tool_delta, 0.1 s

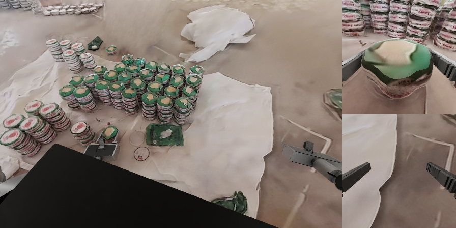R 559 686 346, 24 67 71, 95 -1 -32, 92. L -355 798 491, 3 21 98, 100 -9 -2, 86. Base. Head 20 52. Camera 848, -1 79 62, 100 1 0

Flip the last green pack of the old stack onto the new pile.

R500500500500500500500 L536500494500504472460 B500500500 E499500
